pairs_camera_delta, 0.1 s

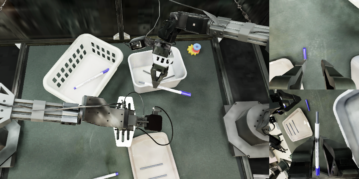R 70 -18 709, -25 80 54, 24 -49 84, 8. L -37 111 737, 3 20 98, 4 -98 20, 26. Camera 796, 1 -40 -92

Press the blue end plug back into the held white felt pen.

R: position x=+0 y=+0 z=+0 grip=-8 | L: position x=-3 y=+18 z=+21 rotation rx=-8.8 ry=-2.9 rz=-2.1 grip=+1
